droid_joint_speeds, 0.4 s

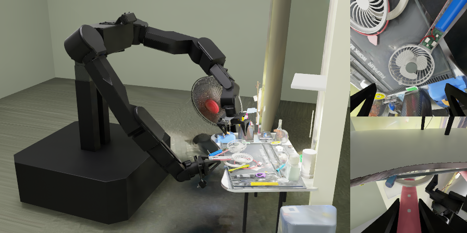R joints -35 1 91 -18 115 -3 66, 633 -20 25, 81 52 25, -54 84 0, 27. L joints 74 -18 -109 51 38 -45 -38, 665 162 92, 19 9 -98, -97 19 -17, 99. Torso joints 277. Base. Camera 1060 -1547 806, -36 87 -34, 93 38 0

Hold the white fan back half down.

[0.00, 0.00, -0.01, 0.00, 0.00, 0.01, 0.00, 0.42, 0.00, 0.00, 0.00, 0.00, -0.01, 0.00, 0.00, 0.41, 0.000, 0.000, 0.000, 0.000]
